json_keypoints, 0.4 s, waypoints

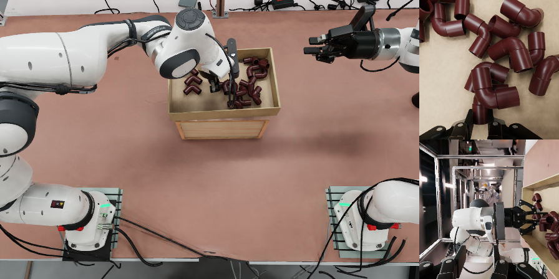R 427 -245 443, 0 100 1, 0 1 -100, 40. L 428 23 238, 7 -19 -98, -99 -8 -6, 22. Camera -55 34 1047, 32 2 -95, -1 -100 -2
{"right": {"points": [426.7, -365.0, 441.5, 426.6, -245.3, 472.9, 426.5, -244.6, 412.9]}, "left": {"points": [419.3, 45.9, 355.1, 407.1, 21.1, 236.4, 449.2, 24.6, 238.9]}}

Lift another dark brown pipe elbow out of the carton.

{"right": {"points": [425.9, -339.4, 435.8, 425.8, -219.7, 467.2, 425.5, -219.1, 406.9]}, "left": {"points": [408.9, 64.8, 445.4, 410.6, 41.9, 327.2, 429.9, 47.2, 328.1]}}
